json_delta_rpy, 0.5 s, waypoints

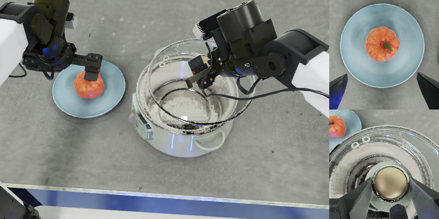R 330 -45 226, 52 39 -76, 60 -80 1, 45. L 355 253 148, 32 -4 -95, -14 -99 -1, 87. Camera -114 14 753, 53 3 -85, 6 -100 1

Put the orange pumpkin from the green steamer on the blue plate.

{"right": {"position": {"x": -0.5, "y": 22.0, "z": -11.5}, "rotation": {"roll": -0.2, "pitch": 0.1, "yaw": 2.4}, "grip": 0.27}, "left": {"position": {"x": -0.3, "y": 0.1, "z": 0.8}}}
